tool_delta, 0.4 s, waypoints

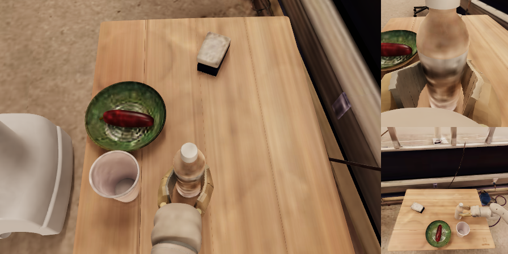R 0 578 198, 7 34 94, 100 0 -7, 71. Camera 685, 0 89 46, 100 0 0

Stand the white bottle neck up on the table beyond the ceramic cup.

R500500490500500500529
